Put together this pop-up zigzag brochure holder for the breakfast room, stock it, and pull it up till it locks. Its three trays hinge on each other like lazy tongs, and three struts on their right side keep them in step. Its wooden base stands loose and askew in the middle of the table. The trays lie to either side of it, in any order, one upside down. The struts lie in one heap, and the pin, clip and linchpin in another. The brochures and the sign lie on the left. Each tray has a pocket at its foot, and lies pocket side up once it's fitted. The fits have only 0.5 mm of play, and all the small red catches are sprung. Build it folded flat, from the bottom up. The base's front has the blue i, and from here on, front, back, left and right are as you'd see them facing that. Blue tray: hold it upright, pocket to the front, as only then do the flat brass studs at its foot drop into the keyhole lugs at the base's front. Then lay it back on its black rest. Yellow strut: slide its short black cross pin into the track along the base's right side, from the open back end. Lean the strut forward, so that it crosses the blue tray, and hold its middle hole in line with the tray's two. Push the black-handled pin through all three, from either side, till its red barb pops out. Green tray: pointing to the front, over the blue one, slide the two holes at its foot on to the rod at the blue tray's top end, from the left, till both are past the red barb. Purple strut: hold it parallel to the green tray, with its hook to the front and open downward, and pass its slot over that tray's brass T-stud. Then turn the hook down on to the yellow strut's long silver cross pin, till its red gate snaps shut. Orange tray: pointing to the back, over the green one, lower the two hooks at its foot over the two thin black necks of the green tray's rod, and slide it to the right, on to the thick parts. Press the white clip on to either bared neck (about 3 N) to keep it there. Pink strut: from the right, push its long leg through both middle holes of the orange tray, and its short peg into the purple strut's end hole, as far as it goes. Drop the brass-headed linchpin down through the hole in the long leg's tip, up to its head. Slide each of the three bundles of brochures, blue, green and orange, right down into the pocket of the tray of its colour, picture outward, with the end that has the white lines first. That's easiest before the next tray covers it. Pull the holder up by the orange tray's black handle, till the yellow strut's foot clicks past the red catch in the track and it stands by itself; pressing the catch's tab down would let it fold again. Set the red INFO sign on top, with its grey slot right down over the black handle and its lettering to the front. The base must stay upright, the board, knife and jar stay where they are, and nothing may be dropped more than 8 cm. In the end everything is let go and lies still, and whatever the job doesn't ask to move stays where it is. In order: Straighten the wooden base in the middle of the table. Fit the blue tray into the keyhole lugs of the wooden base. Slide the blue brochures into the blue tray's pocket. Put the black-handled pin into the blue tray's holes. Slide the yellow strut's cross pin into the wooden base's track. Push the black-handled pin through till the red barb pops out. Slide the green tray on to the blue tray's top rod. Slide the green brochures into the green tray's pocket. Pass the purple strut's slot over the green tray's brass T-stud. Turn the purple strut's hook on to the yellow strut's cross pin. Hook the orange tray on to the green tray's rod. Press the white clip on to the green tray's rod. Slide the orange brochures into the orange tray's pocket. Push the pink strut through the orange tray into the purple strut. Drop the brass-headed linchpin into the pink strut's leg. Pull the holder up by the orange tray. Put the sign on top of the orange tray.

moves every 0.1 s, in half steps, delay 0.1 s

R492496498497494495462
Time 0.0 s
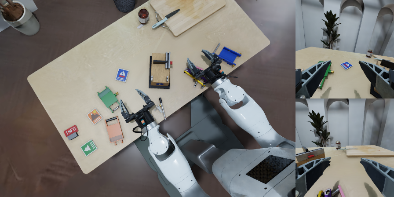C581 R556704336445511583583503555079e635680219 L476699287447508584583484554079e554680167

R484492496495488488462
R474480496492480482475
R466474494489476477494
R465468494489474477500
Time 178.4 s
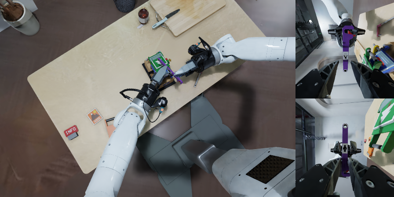C581 R525667297412491453492600495014e641629303 L515666305553505585495600497032e469612190

R513528530494508490490 L445512464476504513500
R522544546492514484490 L441510488476502515500
R524552553488516481490 L447512506478502515500
R522544544492512484490 L460512511483502512500
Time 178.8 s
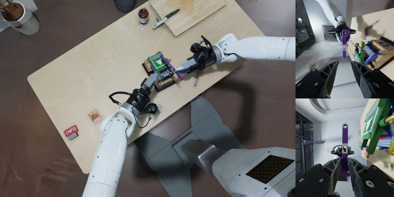C581 R528673305408496461501599489014e643629303 L505670301554525580486597480032e469608184

R520546544492512484490 L466510512485502511500
R520544546490514483490 L471514511486504509500
R521544542491514486490 L472512512488502507500
R513526524496508491490 L482508508493500504500
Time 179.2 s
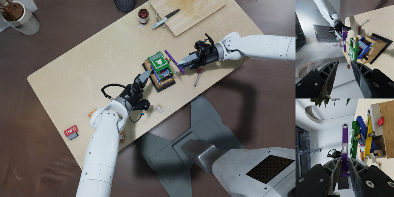C581 R531681314405504469510598482014e644629302 L499671304554535576480593471032e469606187

R510524519496504493490 L489506503493500504500
R509524523496506493490 L489508503493502504500
R507526522496506491490 L488506505495502503500
R505522514496504493490 L489506503495500503500
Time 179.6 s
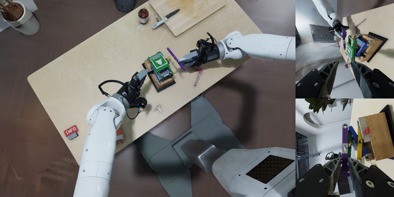C581 R533685318404508473514597479014e644630302 L497672305554539574477592468032e469604189

R503516511497504495490 L491506502
R502512507 L494504501
R498510501 L496504499
R490510498499502498490 L499504498
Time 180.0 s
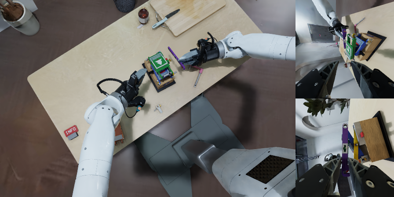C581 R533687319404509475515596477014e643630302 L496673305553541574477591466032e469604190

R486510497 L499504498
R487508495 L498504500
R492506498
R498506500
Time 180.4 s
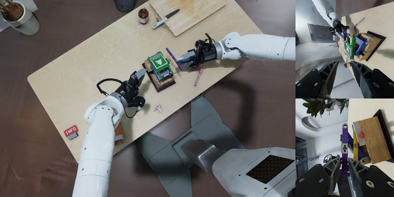C581 R531688319404510475516596477014e642631302 L496673305553541574477591466032e469604190

R502504500
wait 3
R498502500497502503490
R497502497494504509490
R495502497493504513490
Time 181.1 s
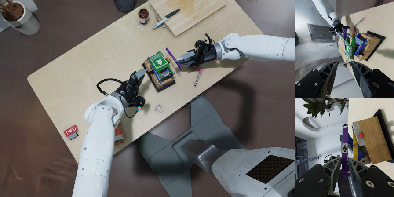C581 R531688319403507476513596474014e641632302 L496673305553541574477591466032e469604190

R497502497493504513490
R497502497494502507490
R495500497
R492496498
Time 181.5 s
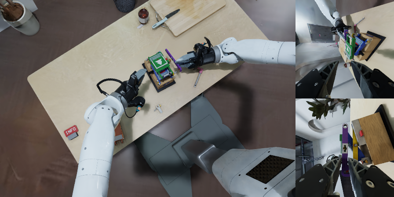C581 R530689318403501478508595471014e640635301 L496673305553541574477591466032e469604190

R492498498
R494498499
R496498499
hold
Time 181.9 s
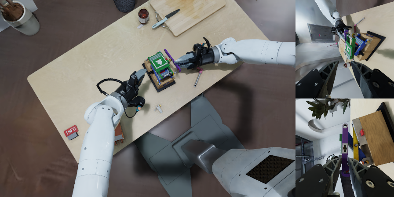C581 R529689318403501478508595471014e640635301 L496673305553541574477591466032e469604190

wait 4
R500498502
R498498501499500504490
R496498499
R495502495
R493500496
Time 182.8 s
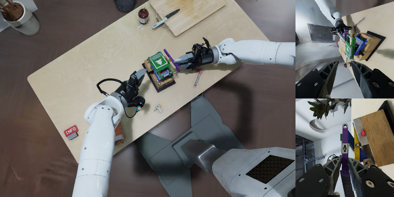C581 R529688318402499478506595471014e639636301 L496673305553541574477591466032e469604190

R491498496
R493498496
R493500496
R493500496
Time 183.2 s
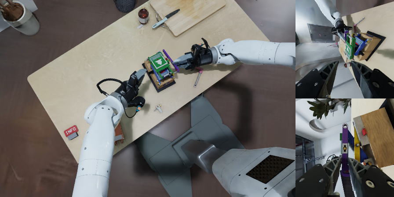C581 R527688317403499478506595470014e638636301 L496673305553541574477591466032e469604190

R493500496
R493500496
R493500496
R493500496
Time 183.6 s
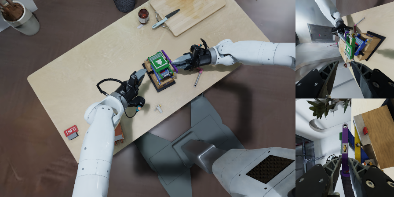C581 R526688316403499478506595470014e638636302 L496673305553541574477591466032e469604190

R493500496
R500500500
R500500500
R502500500
hold
R500502498513500505490
R501506496524498510490
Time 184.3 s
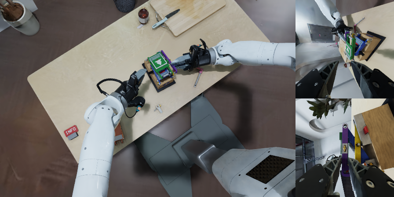C581 R525688316403499478505596472014e637636301 L496673305553541574477591466032e469604190

R499508498527498515490
R498508500529500517490
R500510500529500517490
R500508500529500517490
